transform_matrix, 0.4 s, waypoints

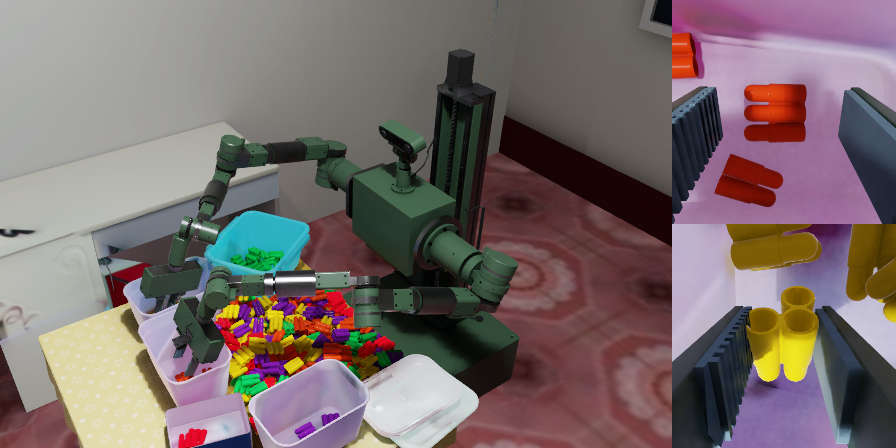R 779 -153 58, 32 -8 -94, -94 -11 -31, 28. L 811 70 76, 36 -18 -92, 2 -98 20, 54. Base. Camera 1169 1266 1306, -46 -68 -56, -83 56 0
right matrix: 0.083 -0.943 0.321 0.779 -0.991 -0.113 -0.076 -0.153 0.108 -0.312 -0.944 0.058; gripper: 0.028
left matrix: 0.933 0.021 0.360 0.811 0.090 -0.980 -0.175 0.070 0.349 0.196 -0.916 0.076; gripper: 0.054
base: 0.000 0.000 0.000

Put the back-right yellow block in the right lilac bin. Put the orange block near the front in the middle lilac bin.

right matrix: 0.087 -0.943 0.321 0.778 -0.989 -0.119 -0.083 -0.151 0.117 -0.311 -0.943 0.057; gripper: 0.042
left matrix: 0.932 0.071 0.356 0.785 0.141 -0.975 -0.175 0.080 0.335 0.213 -0.918 0.157; gripper: 0.053
